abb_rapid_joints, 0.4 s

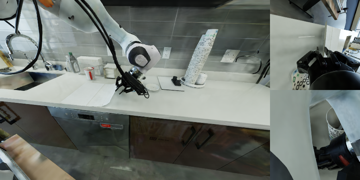R joints -23 35 -8 -87 29 90 -59, 550 -176 64, -21 60 -77, -24 73 64, 30. Camera 161 -459 374, 78 32 -53, 40 -92 3
MoveAbsJ [-23.2,35.0,-7.5,-86.9,29.4,89.9,-58.7], vmax, fine, tool0;
g_MoveTo 30.2;

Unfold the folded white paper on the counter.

MoveAbsJ [-23.2,37.3,-8.2,-83.6,28.0,87.1,-57.7], vmax, fine, tool0;
g_MoveTo 0.0;
